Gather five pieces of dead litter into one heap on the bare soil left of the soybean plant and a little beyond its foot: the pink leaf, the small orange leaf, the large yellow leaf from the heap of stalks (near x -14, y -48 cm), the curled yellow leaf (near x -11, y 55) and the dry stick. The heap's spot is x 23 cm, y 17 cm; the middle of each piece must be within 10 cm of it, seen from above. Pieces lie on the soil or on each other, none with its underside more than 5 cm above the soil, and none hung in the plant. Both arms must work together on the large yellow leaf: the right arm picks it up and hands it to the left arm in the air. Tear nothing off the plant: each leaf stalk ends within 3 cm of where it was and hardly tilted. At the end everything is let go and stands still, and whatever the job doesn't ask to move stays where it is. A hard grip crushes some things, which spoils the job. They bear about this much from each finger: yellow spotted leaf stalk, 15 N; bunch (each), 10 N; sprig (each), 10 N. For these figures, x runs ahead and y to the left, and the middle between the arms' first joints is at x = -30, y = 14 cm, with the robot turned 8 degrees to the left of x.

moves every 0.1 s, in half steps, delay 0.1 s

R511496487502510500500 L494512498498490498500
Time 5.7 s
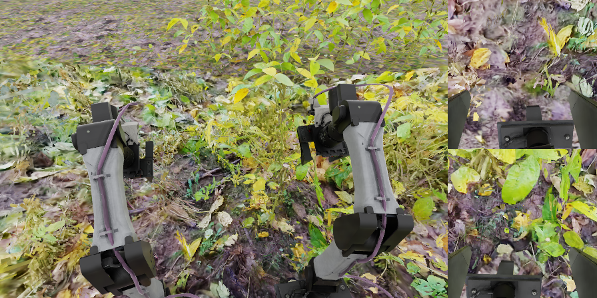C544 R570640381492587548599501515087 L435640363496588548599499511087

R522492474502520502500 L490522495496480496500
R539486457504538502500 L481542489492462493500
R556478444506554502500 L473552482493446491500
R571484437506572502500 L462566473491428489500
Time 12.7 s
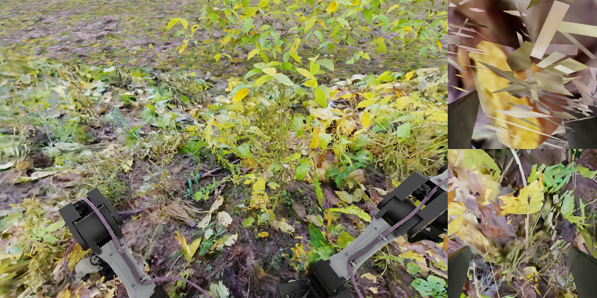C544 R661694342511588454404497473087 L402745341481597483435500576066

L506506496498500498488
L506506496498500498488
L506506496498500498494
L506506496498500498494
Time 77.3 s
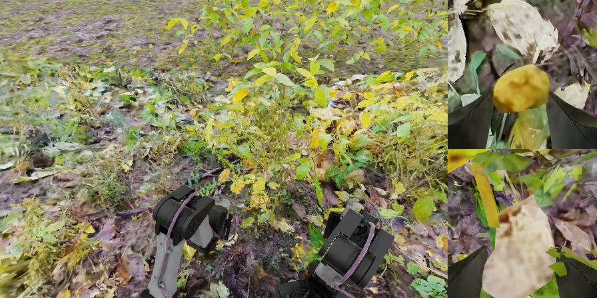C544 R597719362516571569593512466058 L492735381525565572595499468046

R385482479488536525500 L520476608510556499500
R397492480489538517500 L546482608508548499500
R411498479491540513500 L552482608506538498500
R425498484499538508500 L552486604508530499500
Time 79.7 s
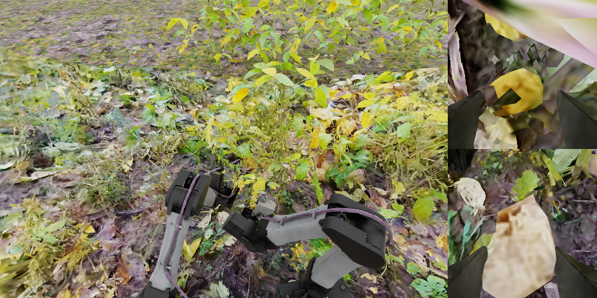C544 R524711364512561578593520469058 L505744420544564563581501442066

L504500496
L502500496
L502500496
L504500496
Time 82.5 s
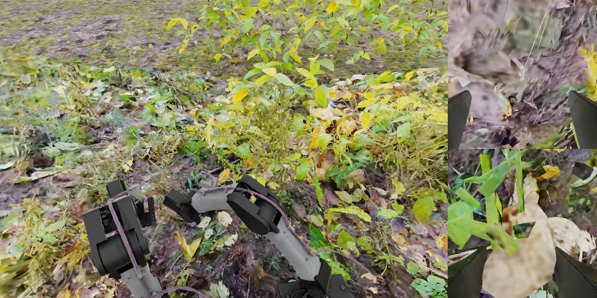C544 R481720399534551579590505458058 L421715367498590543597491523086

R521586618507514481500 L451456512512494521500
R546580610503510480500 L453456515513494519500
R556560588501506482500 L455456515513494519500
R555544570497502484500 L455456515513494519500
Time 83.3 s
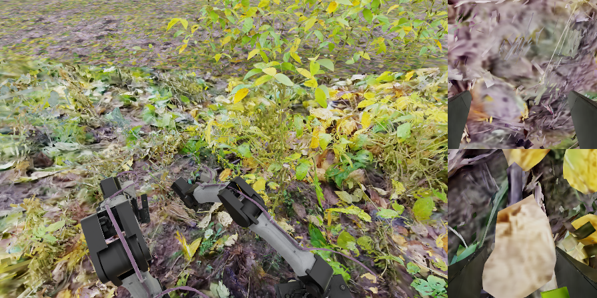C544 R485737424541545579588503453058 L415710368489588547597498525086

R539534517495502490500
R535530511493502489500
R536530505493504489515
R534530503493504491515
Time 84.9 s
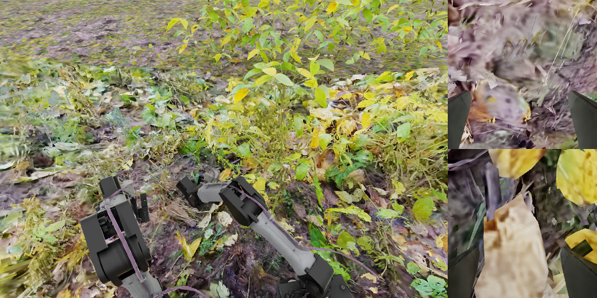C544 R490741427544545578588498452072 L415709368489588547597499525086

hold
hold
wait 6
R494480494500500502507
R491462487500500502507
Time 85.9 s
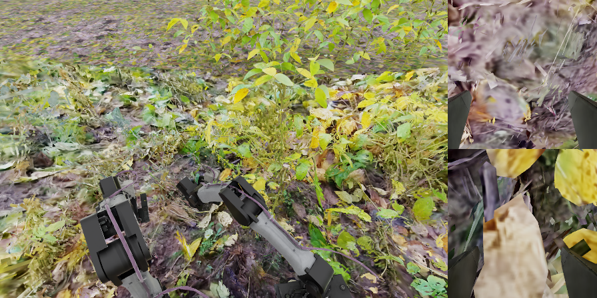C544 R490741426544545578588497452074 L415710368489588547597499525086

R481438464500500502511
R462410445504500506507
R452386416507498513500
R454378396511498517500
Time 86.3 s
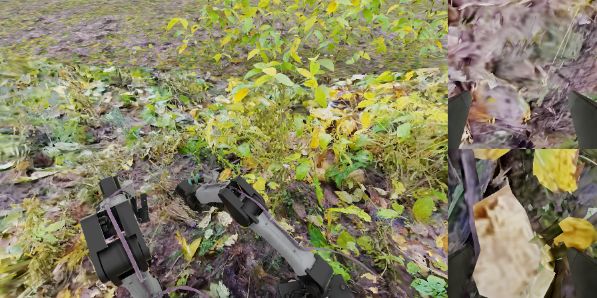C544 R490737416547547575588488453085 L415710368489588547597499525086

R493386385511498517500
R525400386511500517500
R561418388507500515500
R574430393505498514500
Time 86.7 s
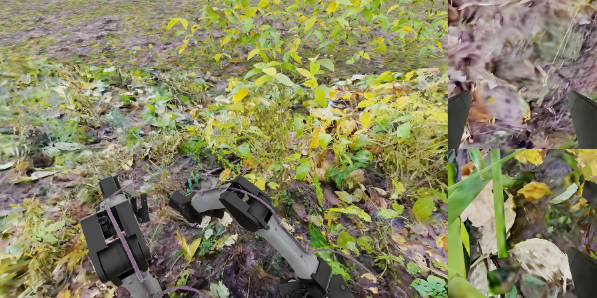C544 R495723395544547577589488456085 L415710368489588547597499525086

R582444394501496516500
R582452394499492516500
R584466394492490521500
R584478394484488523500
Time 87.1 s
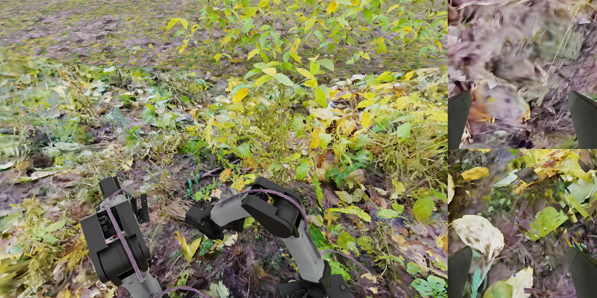C544 R513716377539548579591491460085 L415710368489588547597499525086

R577492409476490524500
R566502425470492524500
R548508445470494520500
R535512457471494516500
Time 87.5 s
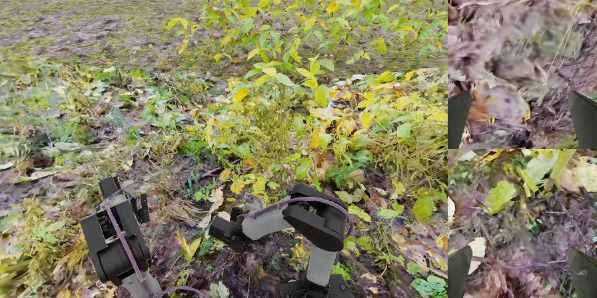C544 R527714364531559575593496465085 L415710368489588547597499525086

R516510475479496512500
R501506484485496509500
R493502491491498507500
R492500495494500506500
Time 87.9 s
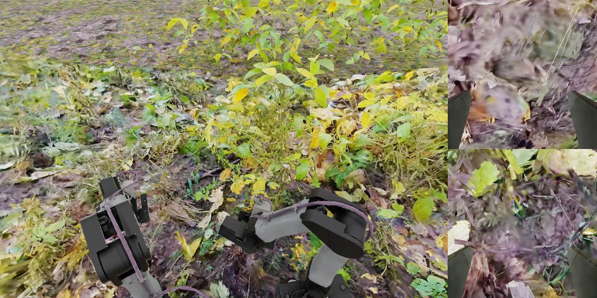C544 R530716361528565571594496466085 L415710368489588547597499525086

R494498498496500506500
R494498498496500506500
R494498498496500506500
R496498500
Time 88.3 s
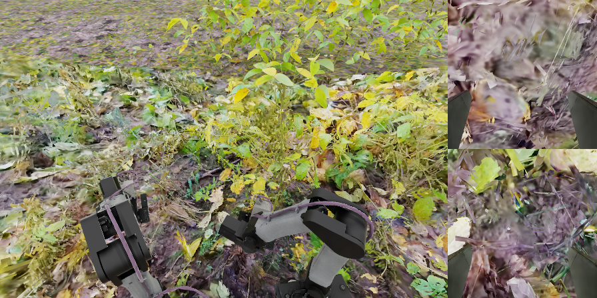C544 R530716361527567570594498466085 L415710368489588547597499525086

hold
hold
hold
hold
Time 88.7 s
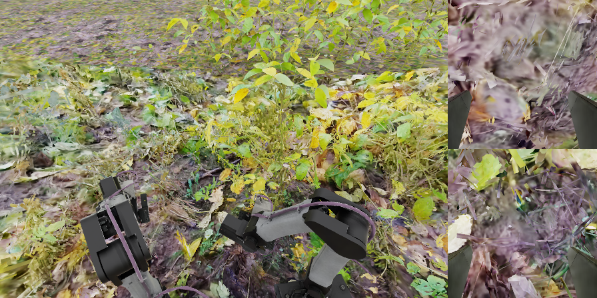C544 R529716360526568569594498466085 L415710368489588547597499525086

hold
hold
hold
hold
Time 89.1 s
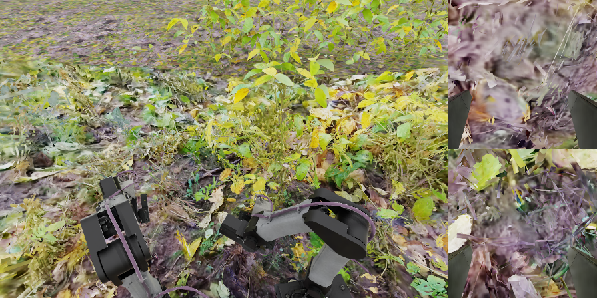C544 R529716360526568569594498466085 L415710368489588547597499525086

hold
hold
hold
hold
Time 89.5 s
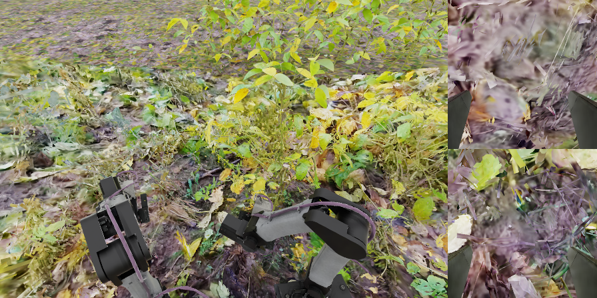C544 R529716360526568569594498466085 L415710368489588547597499525086

hold
hold
hold
hold
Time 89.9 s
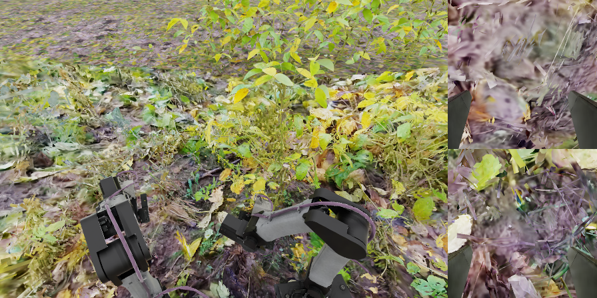C544 R529716360526568569594498466085 L415710368489588547597499525086

done
